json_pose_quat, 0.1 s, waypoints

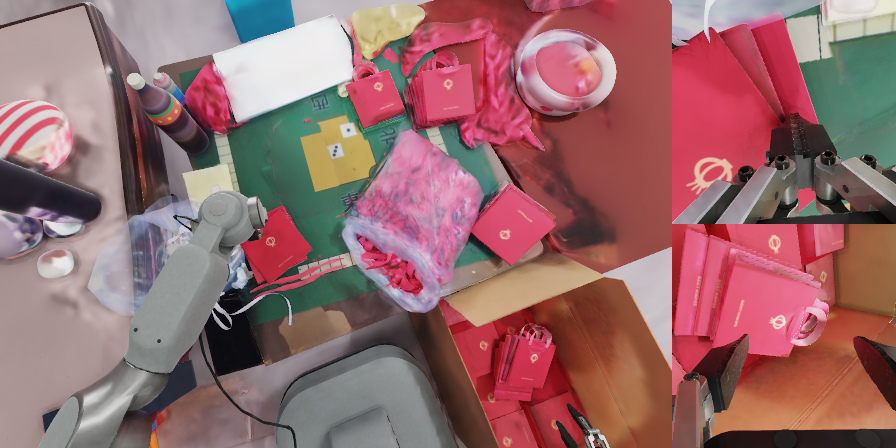R -124 -512 31, 65 -18 -73, 71 -20 68, 79. L 596 54 62, 19 -2 -98, 97 -14 19, 0. Camera 365 -84 859, 19 -7 -98, -34 -94 0
{"right": {"position": [-0.124, -0.512, 0.031], "rotation": [0.290, 0.742, 0.563, 0.220], "gripper": 0.079}, "left": {"position": [0.596, 0.054, 0.062], "rotation": [0.071, 0.751, 0.654, 0.065], "gripper": 0.000}}

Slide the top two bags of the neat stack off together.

{"right": {"position": [-0.090, -0.520, 0.130], "rotation": [0.312, 0.703, 0.583, 0.261], "gripper": 0.080}, "left": {"position": [0.583, 0.052, 0.064], "rotation": [0.070, 0.753, 0.651, 0.065]}}
